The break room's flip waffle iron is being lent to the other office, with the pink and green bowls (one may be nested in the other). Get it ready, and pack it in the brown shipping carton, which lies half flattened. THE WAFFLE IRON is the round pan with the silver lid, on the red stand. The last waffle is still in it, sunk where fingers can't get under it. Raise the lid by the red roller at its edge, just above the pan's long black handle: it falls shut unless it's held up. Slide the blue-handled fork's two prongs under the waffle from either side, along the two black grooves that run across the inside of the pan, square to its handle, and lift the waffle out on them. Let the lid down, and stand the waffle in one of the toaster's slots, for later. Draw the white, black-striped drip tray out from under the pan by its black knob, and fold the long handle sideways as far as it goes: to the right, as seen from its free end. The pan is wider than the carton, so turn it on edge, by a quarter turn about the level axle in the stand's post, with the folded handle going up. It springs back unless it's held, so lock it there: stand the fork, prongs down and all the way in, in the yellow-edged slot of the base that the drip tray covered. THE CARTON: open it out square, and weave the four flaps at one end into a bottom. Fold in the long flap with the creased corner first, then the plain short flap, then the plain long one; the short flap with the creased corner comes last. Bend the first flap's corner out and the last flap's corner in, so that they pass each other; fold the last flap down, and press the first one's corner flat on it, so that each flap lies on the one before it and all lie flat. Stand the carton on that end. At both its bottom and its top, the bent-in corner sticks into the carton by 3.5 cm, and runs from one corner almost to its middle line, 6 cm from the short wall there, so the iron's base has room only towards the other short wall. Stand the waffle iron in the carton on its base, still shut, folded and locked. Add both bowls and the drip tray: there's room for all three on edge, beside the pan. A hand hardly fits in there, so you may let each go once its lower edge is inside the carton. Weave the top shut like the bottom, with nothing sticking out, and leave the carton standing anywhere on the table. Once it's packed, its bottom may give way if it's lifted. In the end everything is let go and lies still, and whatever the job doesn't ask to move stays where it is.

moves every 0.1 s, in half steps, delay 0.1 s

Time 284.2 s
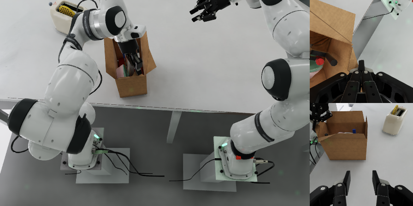C566 R543709451419558487484501599042e610652341 L486729386529586458547448429000e431662302

L483506513498506506500
L485476513502510508500
L489448515506514508500
L497440516517524513500
L507442514525532517500
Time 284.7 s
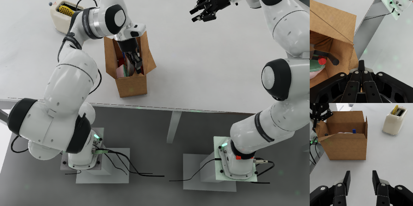C566 R543709451419558487484501599042e610652341 L486726387528587460547451427000e431662302

L512454507531538520500
L516468507535540524500
L519476513541540524500
L519480517543540524500
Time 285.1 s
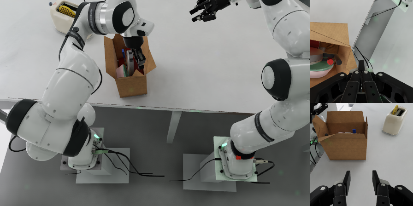C566 R543709451419558487484501599042e610652341 L489720388517594470537465414000e430662300

L521480521543540524500
L523480523543540524500
L540488536537534520500
L554494547529526519500
